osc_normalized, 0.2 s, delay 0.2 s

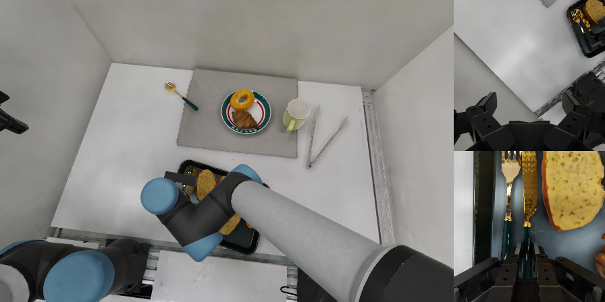R 197 148 34, 0 0 -100, -7 -100 0, 13. L 305 438 407, -1 -1 -100, -65 -76 1, 85. Camera 151 1 765, 34 4 -94, 12 -99 0

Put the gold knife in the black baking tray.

[0.000, 0.002, 0.001, 0.000, 0.000, 0.000, 0.38, 0.000, 0.000, 0.000, 0.000, 0.000, 0.000, -1.00]
